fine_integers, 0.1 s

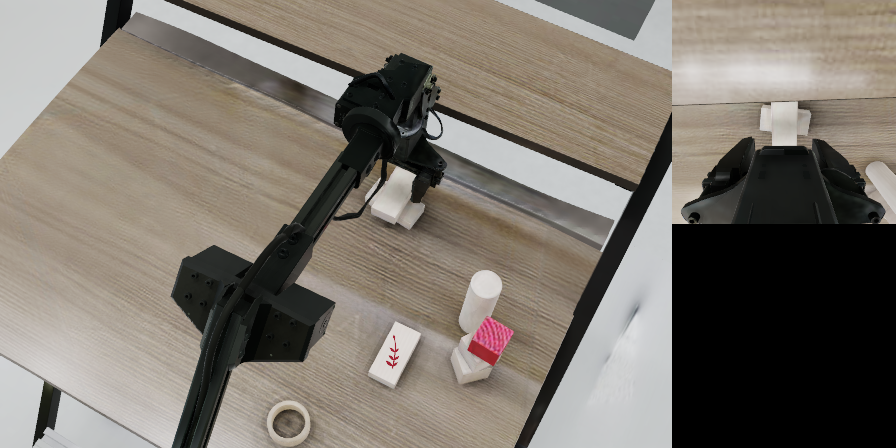R 453 15 75, -2 0 -100, 0 -100 0, 55. Camera 14 -162 841, 41 23 -88, 49 -87 0
45280,1524,7536,31380,40,-239,5454

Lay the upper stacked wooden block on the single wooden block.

45368,1505,8055,31370,18,169,5566
